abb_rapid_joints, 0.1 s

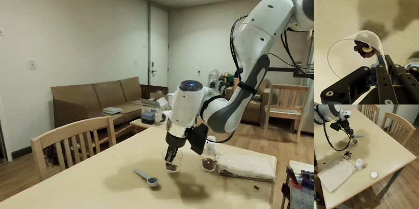R joints 8 19 10 -130 -48 156 47, 551 169 70, 30 -17 -94, -22 94 -25, 7. Camera 226 758 471, 53 -81 -24, -84 -55 0
MoveAbsJ [8.3,18.9,10.2,-129.9,-47.8,155.5,46.9], vmax, fine, tool0;
g_MoveTo 6.9;

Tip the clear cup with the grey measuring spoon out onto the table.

MoveAbsJ [7.8,18.6,10.4,-130.3,-47.3,156.1,46.2], vmax, fine, tool0;
g_MoveTo 6.2;
